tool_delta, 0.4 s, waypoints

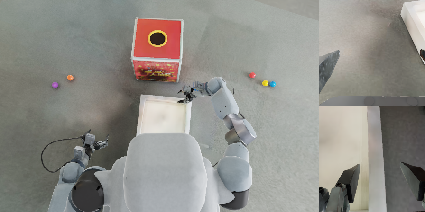R 118 1404 536, -64 76 7, 10 0 100, 58. L -329 1268 282, 21 60 77, 97 0 -26, 101. Camera 1490, 0 95 32, 100 0 0

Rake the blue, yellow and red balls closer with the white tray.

R480499538500499501499
